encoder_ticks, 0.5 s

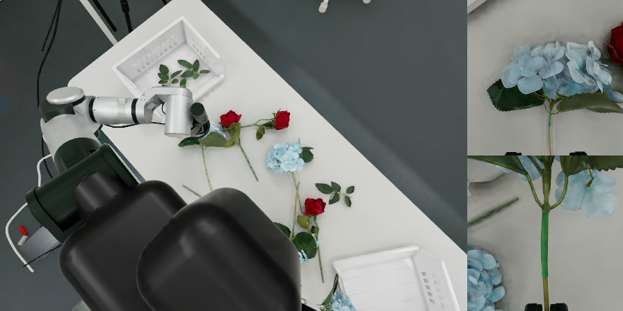R joints 3 -55 51 -146 12 109 41, 89 -306 174, 19 -46 -87, -92 -39 1, 3. L joints -11 60 -16 -131 44 92 -11, 226 296 190, 6 6 -100, 82 -57 2, 27. Camera 153 20 1056, 13 13 -98, 72 -69 0
2080,1425,2634,389,2190,3288,2517,3,1922,2730,1867,559,2553,3090,1923,27

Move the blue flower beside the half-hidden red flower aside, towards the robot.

2127,1474,2613,468,2235,3220,2516,0,1922,2730,1867,559,2553,3090,1923,26
